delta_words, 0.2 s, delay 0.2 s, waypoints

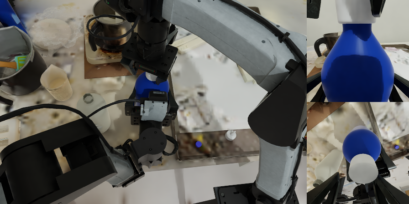R 14 472 301, -4 100 -2, 93 3 -37, 58. L 30 560 306, 2 1 100, 100 1 -2, 86. Camera 702, 6 90 44, 100 -6 0

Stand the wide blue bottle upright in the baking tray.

R right 66 up 63 near 14 tipaway 11 ccw 17 tipleft 2 open 1 L left 6 up 25 near 1 ccw 2 close 6
